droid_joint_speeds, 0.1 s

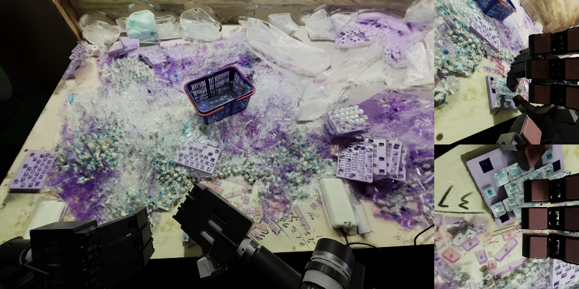R joints 111 -88 -149 -63 36 -7 -37, 302 22 39, -15 72 -68, 98 3 -18, 21, tips -21 93 160, -36 112 142, -40 132 118, -40 151 93. L joints 74 75 121 43 -141 -101 -23, 238 158 150, -54 -73 -42, -64 68 -35, 31, tips -19 -100 155, -32 -131 149, -39 -149 123, -38 -168 97. Camera 215 1 619, 53 -3 -85, -3 -100 2

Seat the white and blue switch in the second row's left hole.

[0.01, 0.00, -0.02, 0.02, 0.00, -0.02, 0.01, 0.83, 0.000, 0.000, 0.000, 0.000, 0.000, 0.000, 0.000, 0.000, 0.000, 0.000, 0.000, 0.000, 0.00, 0.00, 0.00, 0.00, 0.00, 0.00, 0.00, 0.75, 0.000, 0.000, 0.000, 0.000, 0.000, 0.000, 0.000, 0.000, 0.000, 0.000, 0.000, 0.000]
